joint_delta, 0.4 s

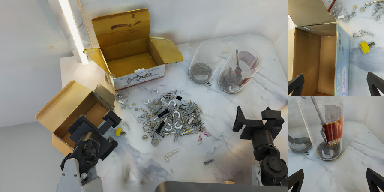R joints 31 -3 -2 126 -5 -26 -1, 451 -234 124, 94 2 -35, 1 -100 -2, 89. L joints -29 2 5 -138 -68 46 67, 360 253 127, 58 1 -82, -52 -77 -38, 89. Camera 155 96 966, 36 2 -93, 6 -100 0

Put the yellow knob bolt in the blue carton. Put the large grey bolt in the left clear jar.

R507441525519554439516445 L501491503500491488506501
